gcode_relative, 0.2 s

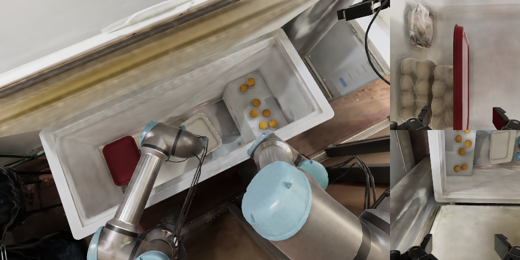R 371 -537 1061, 50 -3 -87, 5 100 -1, 88. L 469 271 167, 6 98 -17, 3 17 99, 88. Camera 201 27 1551, 16 -9 -98, -48 -88 0

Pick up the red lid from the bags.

T2 G91 G1 X0.6 Y7.8 Z-1.9 A0.0 B0.0 C0.0 S62.6
